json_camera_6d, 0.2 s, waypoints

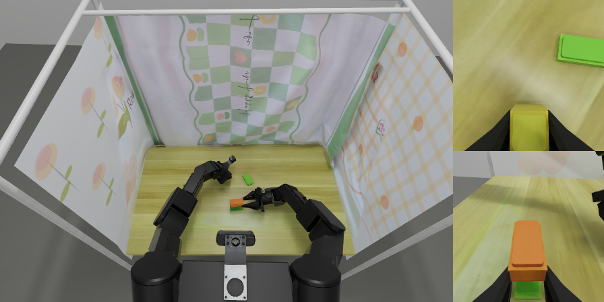R 80 243 1280, -96 21 18, -8 -83 56, 30. L 8 123 1387, 46 23 86, 56 68 -48, 32. Camera 1249, -2 -56 -83
{"right": {"position": [0.080, 0.243, 1.280], "rotation": [-0.264, -0.521, -0.812, -0.077, -0.828, 0.556], "gripper": 0.030}, "left": {"position": [0.008, 0.123, 1.387], "rotation": [0.689, -0.701, -0.184, 0.560, 0.677, -0.478], "gripper": 0.032}}

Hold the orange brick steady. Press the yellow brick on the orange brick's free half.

{"right": {"position": [0.080, 0.243, 1.280], "rotation": [-0.263, -0.521, -0.812, -0.077, -0.828, 0.556], "gripper": 0.027}, "left": {"position": [0.007, 0.123, 1.387], "rotation": [0.688, -0.702, -0.184, 0.561, 0.675, -0.478], "gripper": 0.025}}
